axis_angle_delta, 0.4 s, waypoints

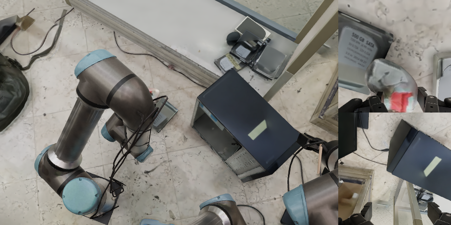R 369 -334 619, 48 0 -88, 0 100 0, 87. L 483 274 74, 44 2 -90, -4 100 0, 56. Camera 69 1 1436, 28 10 -96, 34 -94 0

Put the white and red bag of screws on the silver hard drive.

left position: 2.1 13.9 0.0; rotation: 0.07 -0.20 0.98 8.3; gripper: 1.6
